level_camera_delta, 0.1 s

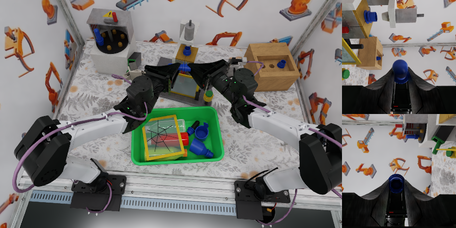R 81 565 488, -62 0 79, -1 100 0, 25. L 21 565 488, 37 0 93, 0 -100 0, 22. Camera 850, 1 88 47, 100 -1 0

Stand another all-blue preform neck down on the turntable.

R500499496500498500511 L500500499500500500489
